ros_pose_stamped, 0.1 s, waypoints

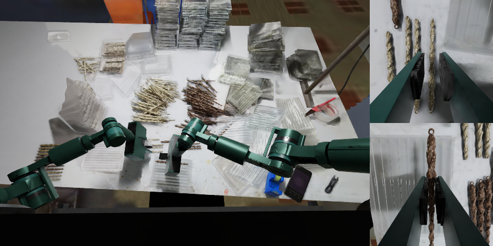R 275 82 57, 3 27 -96, 99 -10 1, 9. L 342 183 41, 0 -28 -96, -100 -2 0, 18. Base. Camera 59 1 874, 46 0 -89, -1 -100 -1
right_pose: {position: {x: 0.2746, y: 0.0820, z: 0.0571}, orientation: {x: -0.736, y: -0.663, z: -0.103, w: 0.089}}
right_gripper: {position: 0.0090}
left_pose: {position: {x: 0.3416, y: 0.1832, z: 0.0411}, orientation: {x: 0.707, y: -0.692, z: 0.101, w: 0.101}}
left_gripper: {position: 0.0181}
base: {forward: 0.0000, left: 0.0000, turn_left: 0.000}

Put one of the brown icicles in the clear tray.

right_pose: {position: {x: 0.2742, y: 0.0826, z: 0.0512}, orientation: {x: -0.732, y: -0.668, z: -0.099, w: 0.090}}
right_gripper: {position: 0.0000}
left_pose: {position: {x: 0.3416, y: 0.1825, z: 0.0349}, orientation: {x: 0.707, y: -0.693, z: 0.100, w: 0.102}}
left_gripper: {position: 0.0155}
